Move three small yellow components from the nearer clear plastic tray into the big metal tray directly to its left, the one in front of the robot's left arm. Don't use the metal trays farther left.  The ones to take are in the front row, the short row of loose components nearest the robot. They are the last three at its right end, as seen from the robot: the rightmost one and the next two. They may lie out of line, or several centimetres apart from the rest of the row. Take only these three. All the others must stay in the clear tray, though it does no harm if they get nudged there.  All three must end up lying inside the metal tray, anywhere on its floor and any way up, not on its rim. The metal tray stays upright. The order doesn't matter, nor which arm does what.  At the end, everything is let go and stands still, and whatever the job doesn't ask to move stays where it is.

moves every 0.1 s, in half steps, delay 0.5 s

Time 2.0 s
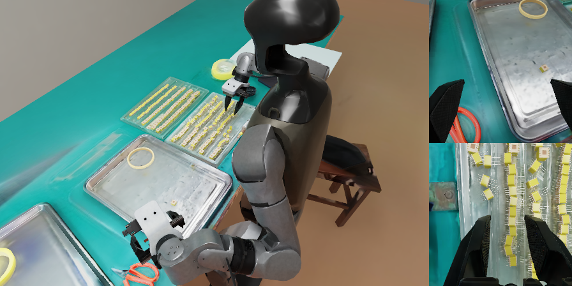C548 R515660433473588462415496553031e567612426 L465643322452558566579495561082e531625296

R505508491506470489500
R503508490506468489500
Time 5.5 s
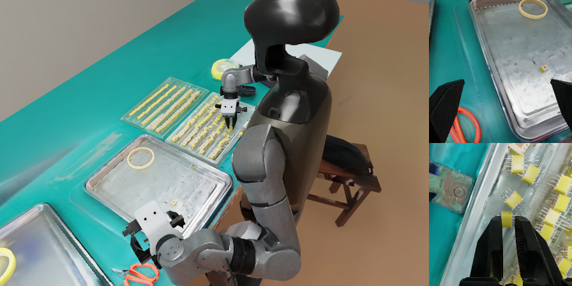C548 R516671425503593462401509514010e555611428 L465643322452558566579495561082e531625296

R475452487495528509500e518470510
R481472494496516507500e505478507
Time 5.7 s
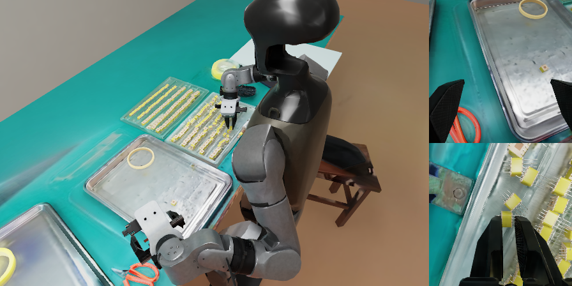C548 R516671425503593463401509514010e556610429 L465643322452558566579495561082e531625296

R489490499498506504500
R493496501
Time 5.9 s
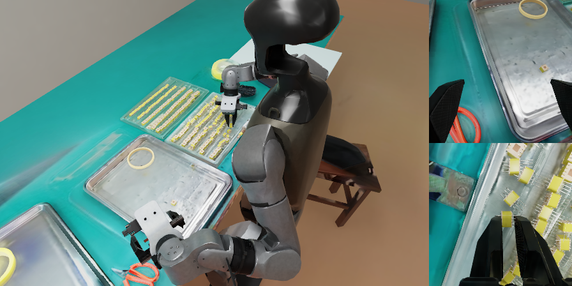C548 R516667425501593463402508517010e557609429 L465643322452558566579495561082e531625296

R493494505
R494494506
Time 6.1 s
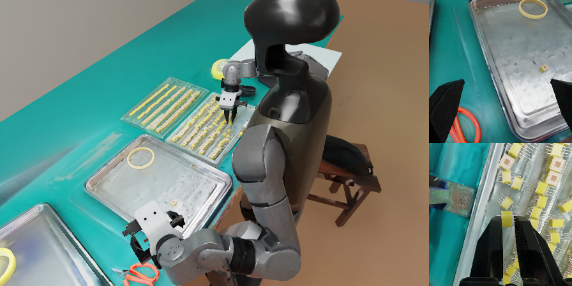C548 R515663424496592462404506526010e559607430 L465643322452558566579495561082e531625296

R494492506
R494492506
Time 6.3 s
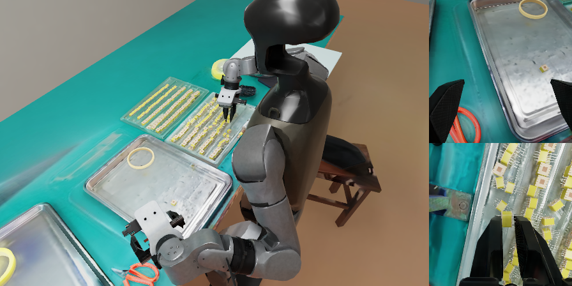C548 R514661423493592461404505529010e560605431 L465643322452558566579495561082e531625296

R493494505
R493494505
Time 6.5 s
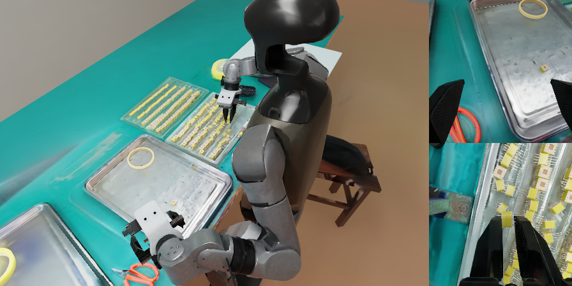C548 R514661423493592461405505529010e560605431 L465643322452558566579495561082e531625296

R493494505
R493494505
R493494505
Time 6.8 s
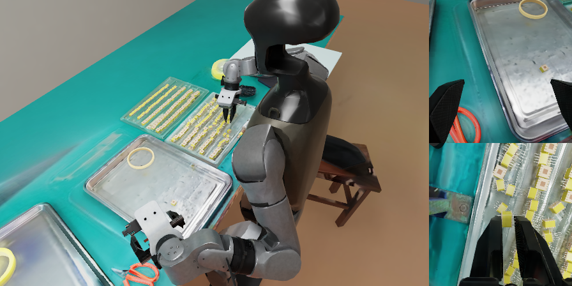C548 R514661423493592461405505529010e560605431 L465643322452558566579495561082e531625296

R474494486
R454494468500506504500
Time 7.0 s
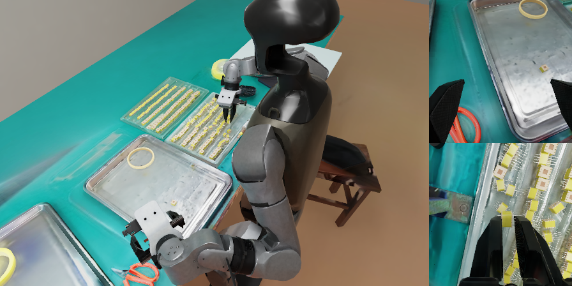C548 R514661423493592461405505529010e560605431 L465643322452558566579495561082e531625296

R442496453501506503500
R441498450502508501500
R449498456504506502500
R448498458504506502500
R443498453504506502500
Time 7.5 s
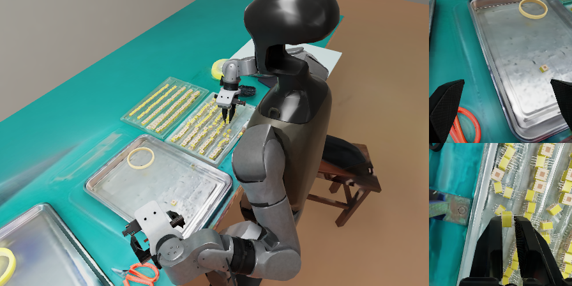C548 R510660420492591460405505530010e558606430 L465643322452558566579495561082e531625296

R446498457
R448498458502506501500
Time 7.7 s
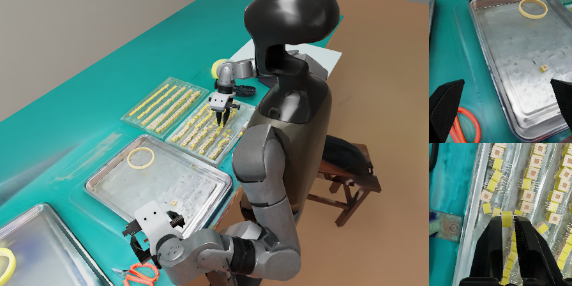C548 R505660415491591460405504532010e554608430 L465643322452558566579495561082e531625296

R442498455502506501500
R445498459504506502500
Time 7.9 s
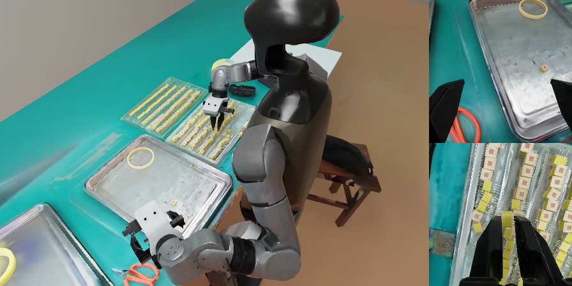C548 R501661411490591461406504533010e550609429 L465643322452558566579495561082e531625296

R446500462504506502500
R443498458504506502500
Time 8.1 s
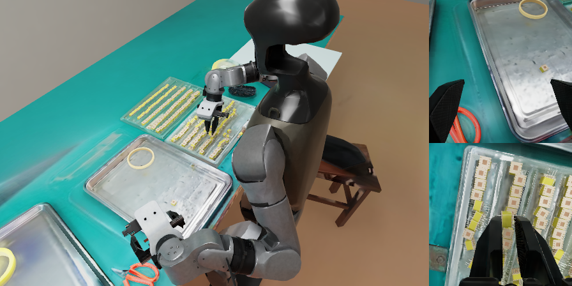C548 R497660406490591461406504533010e546611427 L465643322452558566579495561082e531625296

R445498459503506504500
R446500462504508502500
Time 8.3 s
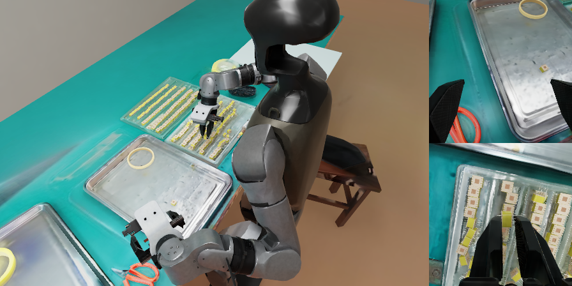C548 R491660400489591460406504534010e541612425 L465643322452558566579495561082e531625296

R441500457504506502500
R444500461504506502500
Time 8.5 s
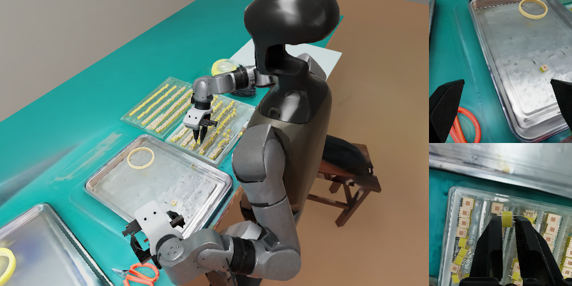C548 R488660397489591461407504535010e537613423 L465643322452558566579495561082e531625296

R458516473504506502500
R469528486504506502500
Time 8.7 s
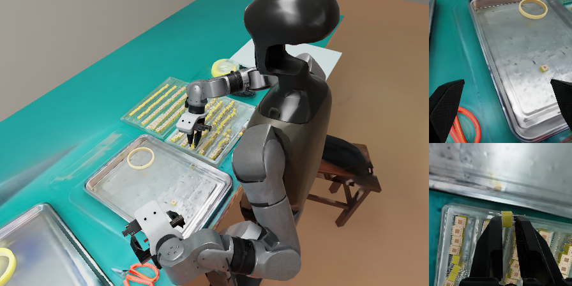C548 R482660392488591461407503537010e531613419 L465643322452558566579495561082e531625296

R476528485
R480522487
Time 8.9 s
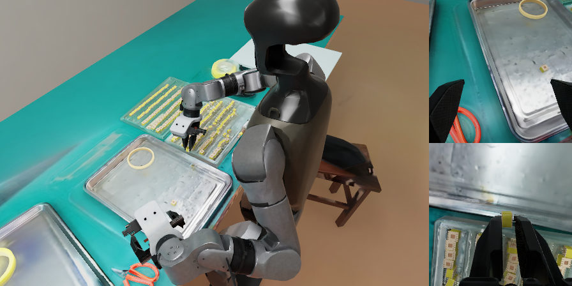C548 R479661389487591461407503538010e528613416 L465643322452558566579495561082e531625296

R482516490
R485514494
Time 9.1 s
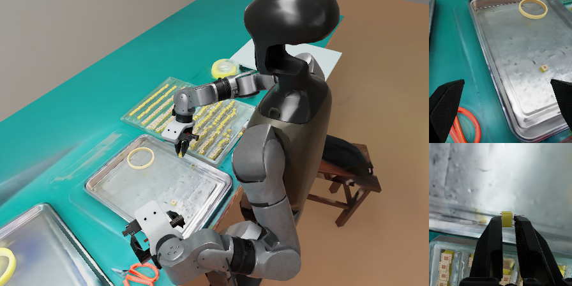C548 R475661384487591461408503539010e524613412 L465643322452558566579495561082e531625296

R488512493
R489510494
